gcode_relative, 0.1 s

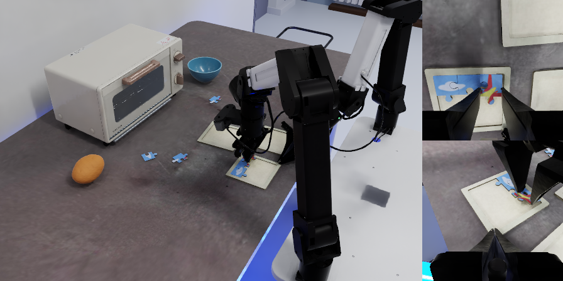R 193 16 14, 42 70 -58, 85 -52 -1, 0. L 271 47 24, 3 -9 -100, 4 -100 9, 28. Camera -95 876 758, 40 -69 -61, -86 -51 0

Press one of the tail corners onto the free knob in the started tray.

T1 G91 G1 X0.0 Y0.0 Z0.0 A-0.1 B0.1 C0.1 S0.0
T2 G91 G1 X-0.5 Y-0.5 Z-0.9 A0.1 B-1.9 C0.2 S17.5
